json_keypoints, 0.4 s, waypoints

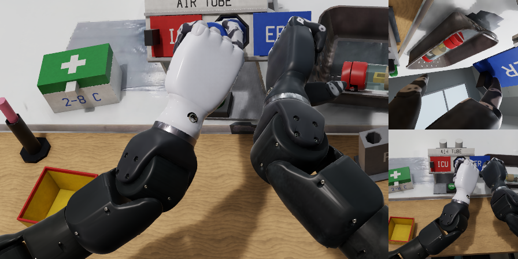R 572 -139 126, 66 -52 -55, 72 64 26, 89, tips 9 75 168, 8 174 172, -5 102 119, -25 104 120, -43 106 119. L 553 3 187, 91 35 -23, 42 -70 57, 41, tips -17 83 166, -18 147 177, -2 100 118, 18 103 120, 36 106 119. Camera 18 -210 693, 58 31 -76, 22 -95 -22
{"right": {"points": [493.1, -77.1, 191.4, 532.8, -174.5, 111.9, 611.3, -104.3, 139.8], "thumb": [9.1, 74.8, 168.4], "index": [8.1, 174.3, 171.8], "middle": [-5.5, 101.7, 118.8], "ring": [-24.8, 104.3, 120.2], "little": [-43.5, 106.4, 119.0]}, "left": {"points": [444.5, -38.8, 215.0, 566.2, -18.8, 204.4, 540.8, 24.3, 169.3], "thumb": [-17.4, 83.0, 166.0], "index": [-17.9, 146.9, 176.8], "middle": [-1.6, 99.7, 118.0], "ring": [17.5, 103.3, 120.2], "little": [36.1, 105.9, 119.4]}}

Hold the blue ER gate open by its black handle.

{"right": {"points": [493.1, -77.0, 191.3, 531.4, -175.7, 111.4, 612.7, -102.8, 140.2], "thumb": [9.1, 75.6, 168.4], "index": [8.1, 174.2, 171.8]}, "left": {"points": [453.8, -39.3, 207.6, 566.5, -4.0, 183.9, 557.9, 10.0, 172.4], "thumb": [-17.4, 82.9, 166.1], "index": [-17.9, 146.7, 176.8]}}
